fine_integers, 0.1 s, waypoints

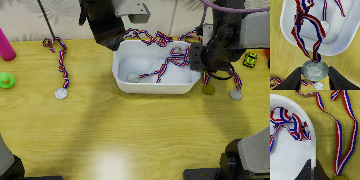R 318 -217 54, 43 9 -90, -6 -99 -13, 2. L 320 20 155, 9 -17 -98, -96 -28 -4, 35. Camera -86 -3 556, 54 -5 -84, -5 -100 3
31794,-21722,5447,-29546,1376,-6597,211,32043,2030,15517,24291,-18366,2644,3518

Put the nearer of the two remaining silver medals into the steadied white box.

31760,-21708,5413,-29605,1343,-6523,0,34013,-2484,4824,19599,-24495,58,0
